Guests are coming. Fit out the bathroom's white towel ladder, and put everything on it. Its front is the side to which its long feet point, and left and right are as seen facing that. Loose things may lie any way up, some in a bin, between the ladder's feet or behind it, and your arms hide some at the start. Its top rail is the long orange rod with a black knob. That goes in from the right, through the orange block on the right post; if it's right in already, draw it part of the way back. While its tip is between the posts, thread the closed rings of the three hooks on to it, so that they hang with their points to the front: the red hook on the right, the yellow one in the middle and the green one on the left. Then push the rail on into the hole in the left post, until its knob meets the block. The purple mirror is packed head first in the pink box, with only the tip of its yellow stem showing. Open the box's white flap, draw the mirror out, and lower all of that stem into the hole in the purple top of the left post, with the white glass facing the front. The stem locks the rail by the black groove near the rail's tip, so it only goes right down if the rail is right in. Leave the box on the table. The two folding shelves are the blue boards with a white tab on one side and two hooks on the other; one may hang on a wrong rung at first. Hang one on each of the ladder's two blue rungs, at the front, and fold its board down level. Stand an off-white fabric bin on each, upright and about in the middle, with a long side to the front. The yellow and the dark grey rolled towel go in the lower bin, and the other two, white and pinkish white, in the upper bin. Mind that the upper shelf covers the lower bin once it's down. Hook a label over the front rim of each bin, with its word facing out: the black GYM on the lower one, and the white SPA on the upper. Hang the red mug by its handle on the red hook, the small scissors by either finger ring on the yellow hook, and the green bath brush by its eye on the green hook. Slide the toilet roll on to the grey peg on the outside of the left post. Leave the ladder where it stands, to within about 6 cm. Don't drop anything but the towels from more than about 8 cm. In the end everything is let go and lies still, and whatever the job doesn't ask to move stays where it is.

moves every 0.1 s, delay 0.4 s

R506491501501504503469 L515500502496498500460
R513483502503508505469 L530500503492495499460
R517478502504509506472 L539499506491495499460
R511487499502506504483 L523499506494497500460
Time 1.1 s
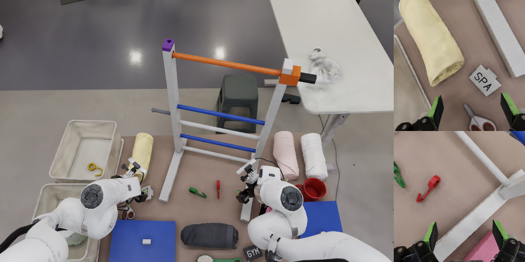C557 R549787367478585548578486561086e600677245 L437788366517587546584511448087e396674245

R508486501502506505493 L520500504494496500467
R510481503502508506500 L528499502493494500476
R513476502503509507500 L539499503492495500485
R509486500502506505500 L525500504495497501494
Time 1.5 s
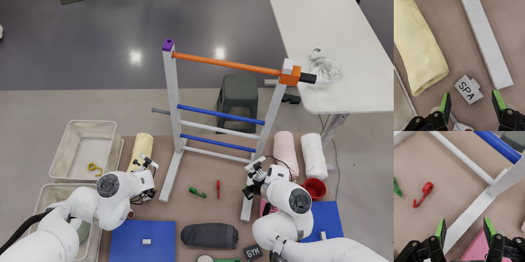C557 R554780368478582553585489552059e602677240 L449788367516591538587505451061e399675249

R505486501502506505500 L521500503495496501500
R505482503502508507500 L527500500494494501500
R506475503503508507500 L539499501493494501500
R505484501502505504500 L526500503496496501500
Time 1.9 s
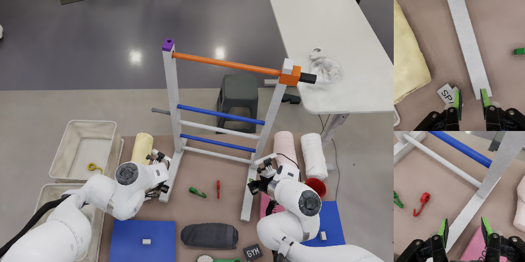C557 R557773369477578558590495543055e604678234 L460788367514594531590500457032e402675255

R503485502502506505500 L522500502496495501500
R503481504502508507500 L527499499495494501500
R503475504503508508500 L538499499494494502500
R502484501502505505500 L525500502496495502500
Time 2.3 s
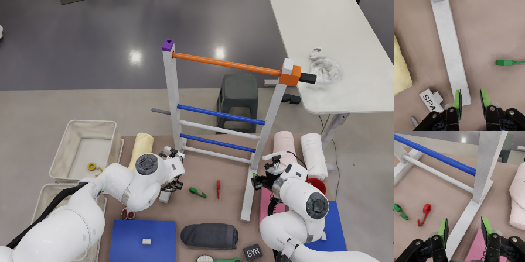C557 R560765370476574563595503533055e605679229 L473788368511597523593498464032e407677263

R502485501502505506500 L522500501496495502500
R502480503503507508500 L528498498495494501500
R502475504503507508500 L538499497494493502500
R501484502502505505500 L525500500496495502500
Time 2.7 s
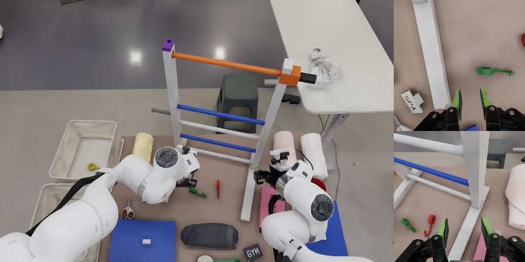C557 R561757372476569568597511523055e605680225 L485788368508598517596497472032e411680270

R502484502502505506500 L522500501497495502500
R502480502503506508500 L528498497496494501500
R502475503503507509500 L538499495495493502500
R501484502502505506500 L526500499497495502500
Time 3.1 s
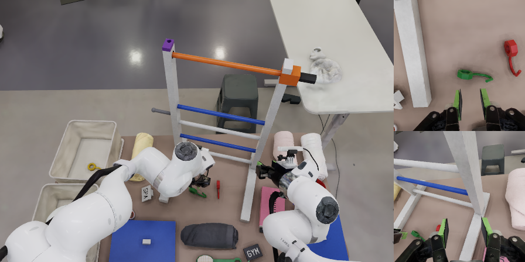C557 R561749373475564573597520515055e605681222 L497788367505599511598497481032e416684277

R502484502502505505500 L522500500497495502500
R503479502503506508500 L526499497496493502500
R502474502503507509500 L537499494495493502500
R501484501502504506500 L527500497497495501500
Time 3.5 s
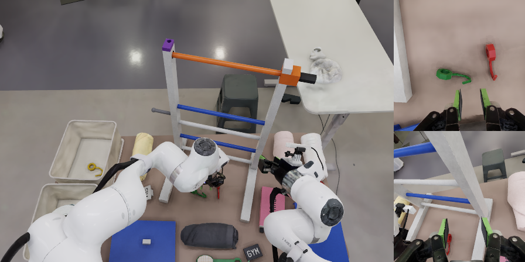C557 R562741374475559577595531507055e605682219 L509788365503600505599498489032e423690283

R502479502503506508500 L507499502
R504469503504508512500 L497498502
R502475501503506508500 L498498499
R503478501502506509500
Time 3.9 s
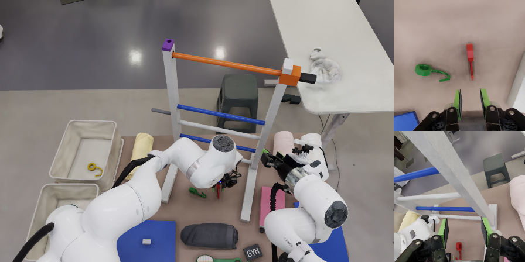C557 R563733375476553581591540501055e604683216 L521789363501600500600499498032e430696288

R505471502504508513500
R503474501504505509500
R503477500503505509500
R506471502504508513500
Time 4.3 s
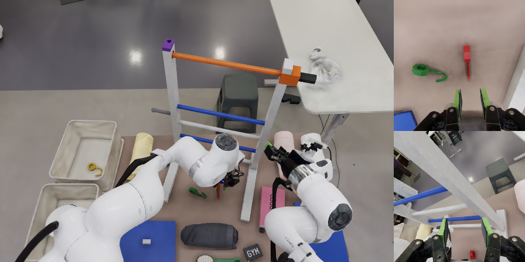C557 R564723376477546586585553494055e603684214 L521788364500600500600500500032e431698289

R504474501504506509500
R503477500503505509500
R506472501504507513500
R504475500503505509500
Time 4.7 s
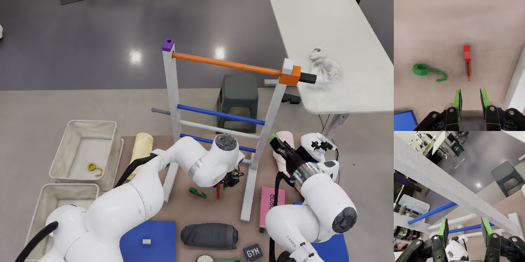C557 R566711377478538590574567490055e602684212 L521788364500600500600500500032e431698288

R504478500503505509500
R507471500504507513500
R505475500504505509500
R504477500503504509500
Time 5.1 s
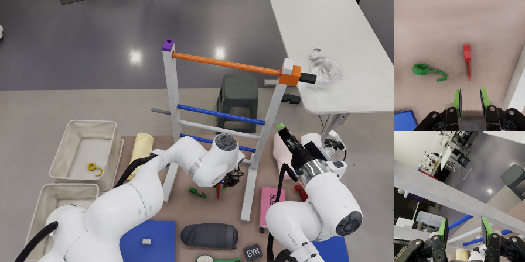C557 R568700377481529594561578488055e599685210 L521788364500600500600500500032e431698288

R507471499505506514500
R505475499504504509500
R505479499503504509500
R509472499505506514500
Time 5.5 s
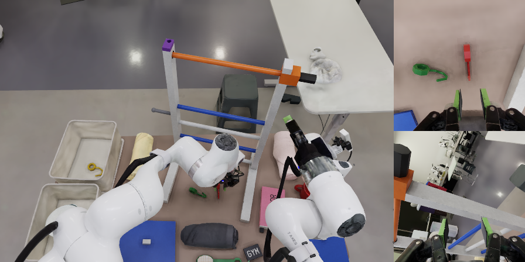C557 R570690377484522596548587488055e595686209 L521788364500600500600500500032e431698288

R506475499504505509500
R504481500503504508500
R507479499504504511500
R506475498505503510500
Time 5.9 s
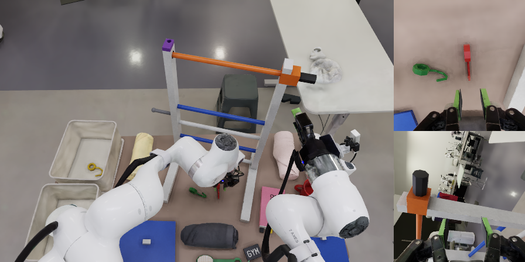C557 R573679377488514598531595491055e593686209 L521788364500600500600500500032e431698288

R503488500502502505500
R503491501501502504500
R503490500502502506500
R503487499502502505500
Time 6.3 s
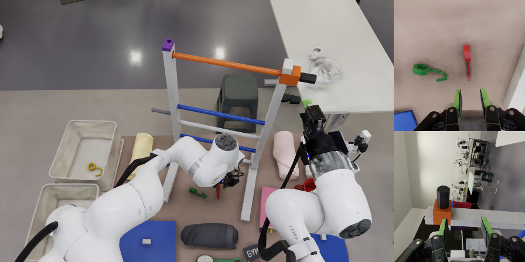C557 R575669377493506600516599495055e589687209 L521788364500600500600500500032e431698288

R502491499502502504500
R502492500501502504500
R502493499501501503500
R503492499501501503500
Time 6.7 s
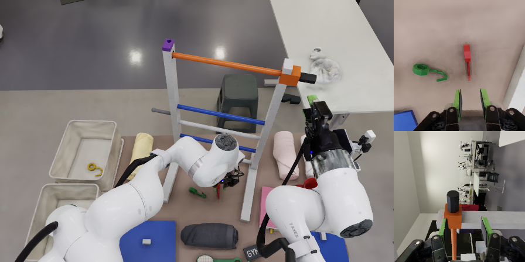C557 R576665377495504600509600497055e587687209 L521788364500600500600500500032e431698288

R502493499502501503500
R501494499
R500498500
hold
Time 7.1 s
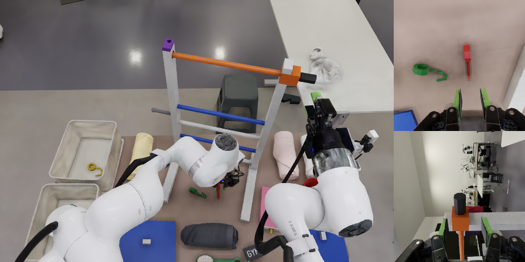C557 R577661377497501600503600499055e585687210 L521788364500600500600500500032e431698288

hold
hold
hold
hold
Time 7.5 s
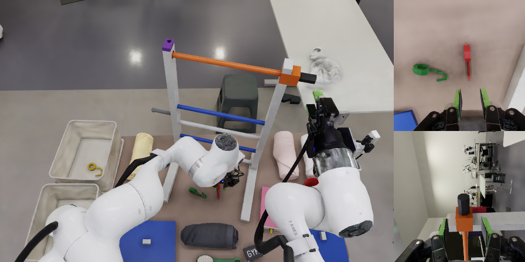C557 R578660377498500600501600501055e585687211 L521788364500600500600500500032e431698288

hold
R501499513
R501498527500500501500
R501498534
R500497527
R499497517e497495517
R499498514500501500500e496497513
R500499513e496497512
R501500511
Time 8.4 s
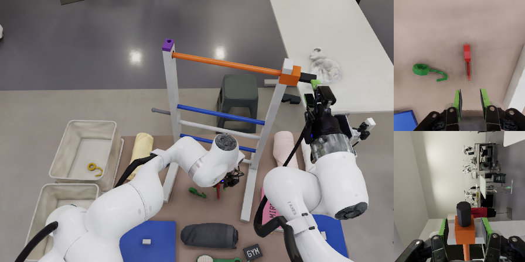C557 R578660386498500600500600500055e586683219 L521788364500600500600500500032e431698288

R500500508
R500499507
R499499506
R499499507
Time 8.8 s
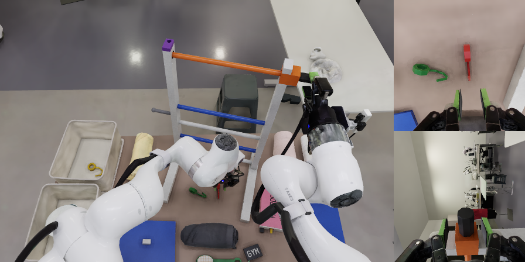C557 R578659392499500600500600500055e585681226 L521788364500600500600500500032e431698288

R499499507
R500499505
hold
R500500499500500499460
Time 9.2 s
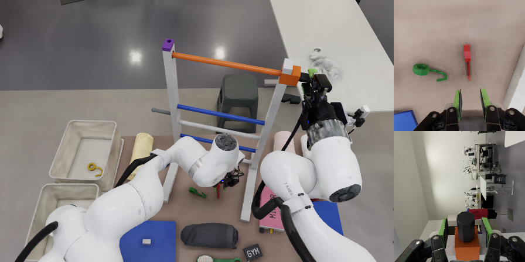C557 R578659396499500600499600500055e586680229 L521788364500600500600500500032e431698288

R500500499500500499460
R500500499500500500460
R500500499500500500460
R500500499500500500468
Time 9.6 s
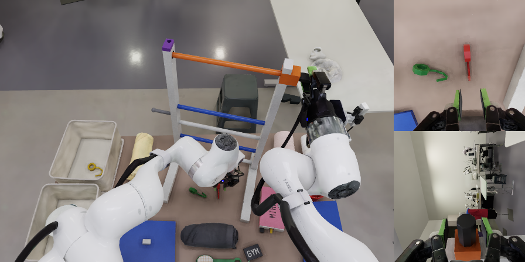C557 R578659397499500600500600500054e586679231 L521788364500600500600500500032e431698288

R500498499500500500472
R500498499500500500473
R500498500500500500473
hold
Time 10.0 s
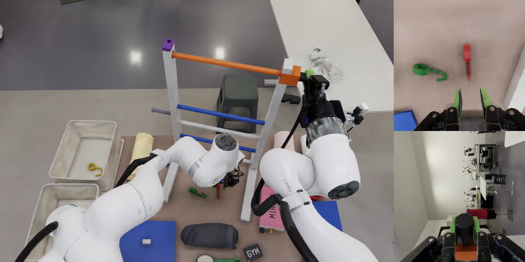C557 R578660397499500600500600500027e586679231 L521788364500600500600500500032e431698288

hold
hold
hold
hold
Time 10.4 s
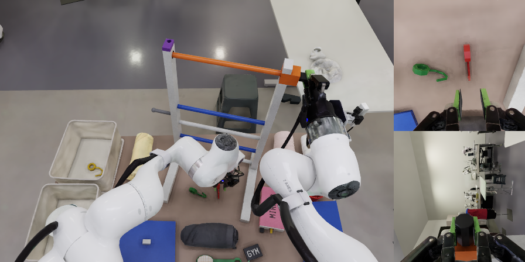C557 R578660397499500600500600500027e586679231 L521788364500600500600500500032e431698288

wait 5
R508499497
R517499495
R526497498
R529491499500502500490
R500500500500500500490
R500500500
R493500501
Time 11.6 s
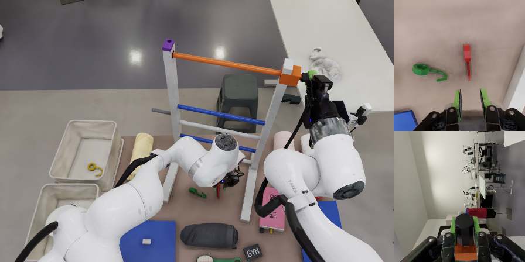C557 R580660397498501600500600499027e588679230 L521788364500600500600500500032e431698288

R493500501
R493500501
R494500500
R494500500
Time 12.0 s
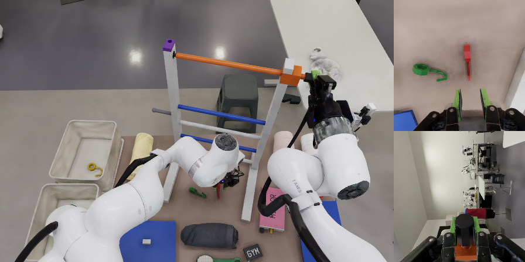C557 R582660397498501600500600499027e589679230 L521788364500600500600500500032e431698288

R495501500
R495501500
R495502501500498501490
R494503501500497501490
R495502501
R495502501
R495502501
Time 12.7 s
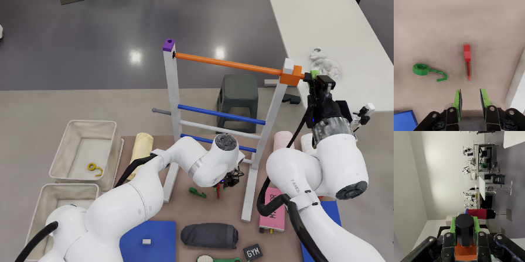C557 R582660397498501600500600499027e589679230 L521788364500600500600500500032e431698288

R495502501
R495502501
R497502500
R499502500
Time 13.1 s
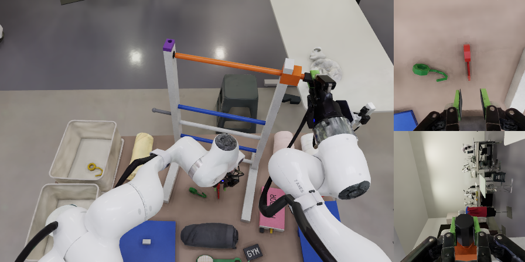C557 R581660397497501600499600499027e592679230 L521788364500600500600500500032e431698288

R499502500
R499502500
R500502500
R500502500
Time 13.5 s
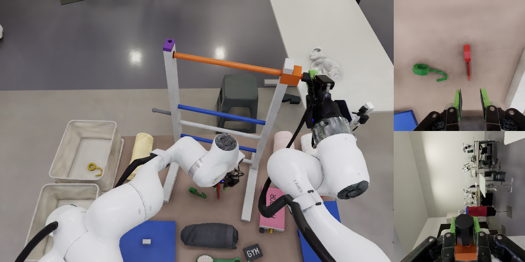C557 R580660397496501600499600499027e592679231 L521788364500600500600500500032e431698288

R500502500
R501502501
R502502503
R505502502
R508502501
R509502500
R510502499
R512502499
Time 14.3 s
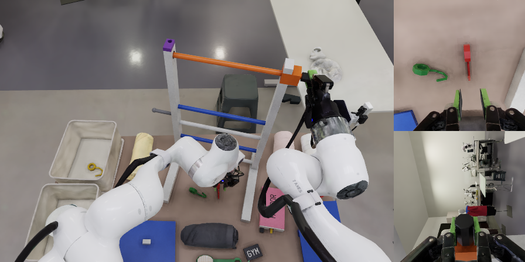C557 R580660397496500600499600499027e592679231 L521788364500600500600500500032e431698288

R511502499
R510502499
R511502499
R510502499
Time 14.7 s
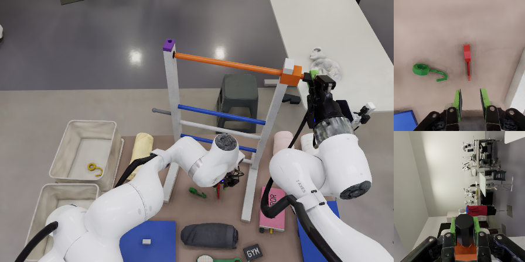C557 R582660397495500600499600500027e594678231 L521788364500600500600500500032e431698288

R510502499
R510502499
R510502499
R510502499
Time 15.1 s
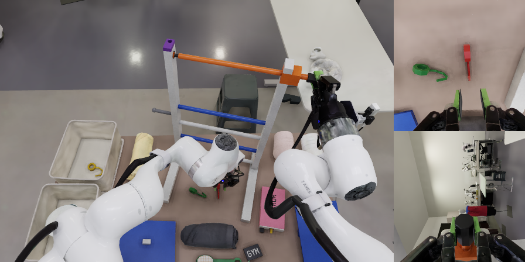C557 R584660396495500600499600500027e596678230 L521788364500600500600500500032e431698288

R510502499
R509502499
R506502500
R503502500
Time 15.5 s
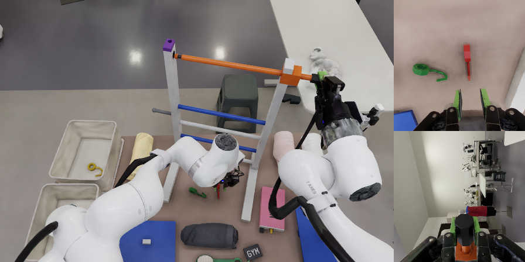C557 R587660396496500600499600500027e598678229 L521788364500600500600500500032e431698288

R503502500
R503502500
R503502500
R503502500
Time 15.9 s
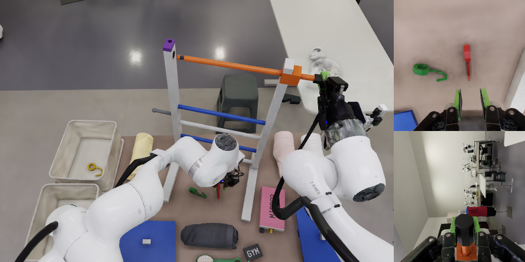C557 R588660396496500600499600500027e599679229 L521788364500600500600500500032e431698288

R502502500
R502502500
R502502500
R509502499
R516502497
R512501497
R512501497
R510500498
R512500497
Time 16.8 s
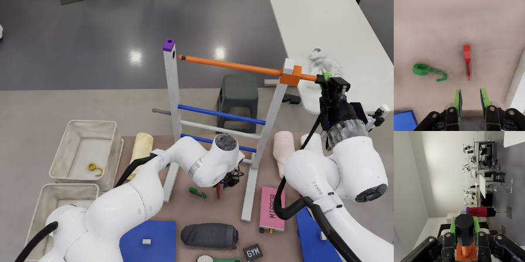C557 R590660395496501600499600499027e600679229 L521788364500600500600500500032e431698288

R510500497
R508500498
R506500499
R508500498
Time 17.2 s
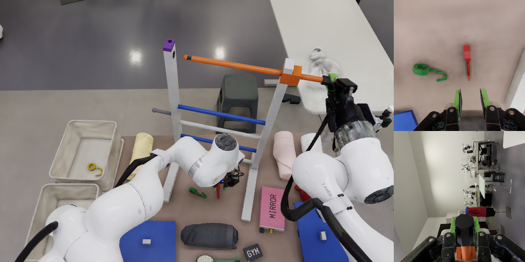C557 R594660394495501600499600499027e603679228 L521788364500600500600500500032e431698288

R511500497
R512500497
R506499499
R503499500
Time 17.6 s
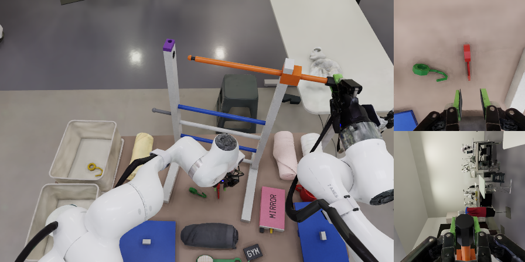C557 R597660394495501600499600499027e605679227 L521788364500600500600500500032e431698288

R502499500
R502499500
R502499500
R502499500
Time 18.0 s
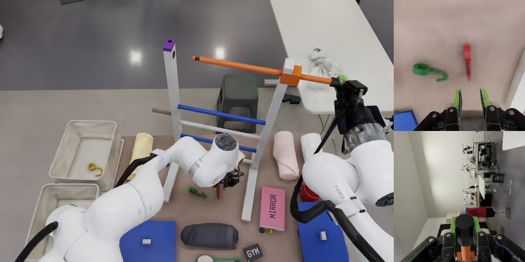C557 R600660393496501600499600499027e607680226 L521788364500600500600500500032e431698288

R502499500
R502499500
R502499500
R506499499500501500527 L500515500
R511499499501501500527 L500529500
R511499485500501500527 L501538501500501500500
R500499474500500500519 L501531501
R493498474500499500509 L500518501
R497500482 L500511501
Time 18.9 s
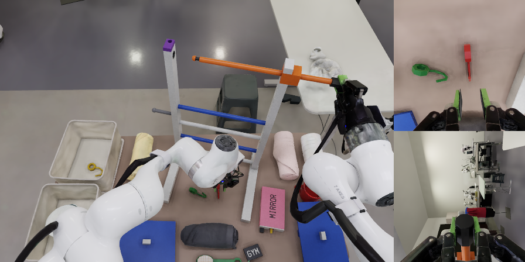C557 R601660393496501600499600499030e607680225 L521791363500600499600500499032e431698289

R499500487 L501509501
R497498485 L501509500
R497499486 L501508500
R497499491 L500505501
